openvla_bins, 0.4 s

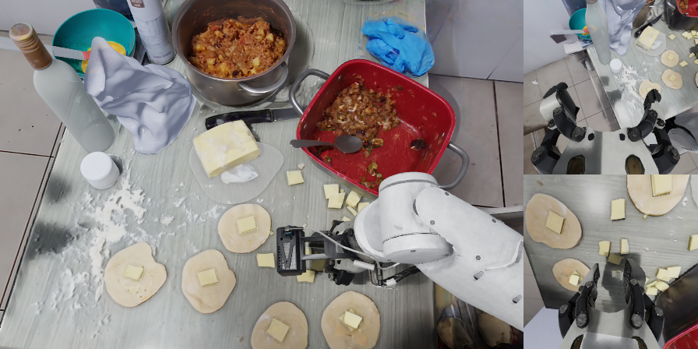R 103 147 766, -35 38 85, -1 -91 40, 43. L -410 21 595, 39 -43 81, 86 48 -17, 120. Camera 815, 0 -39 -92

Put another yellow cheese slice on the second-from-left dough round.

129 129 134 128 129 128 91 128 128 128 128 128 128 255
